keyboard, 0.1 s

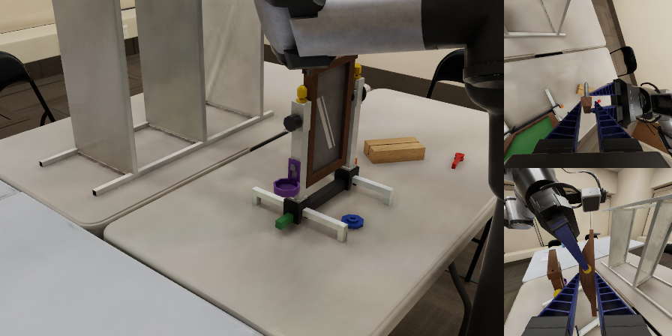R 205 290 1221, -92 3 -40, -40 2 92, 30. L 189 276 1211, 24 70 68, 75 -58 33, 27. Camera 640, 0 45 89, 100 0 0

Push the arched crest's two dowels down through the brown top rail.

R> x30 L> d1 f1 w1
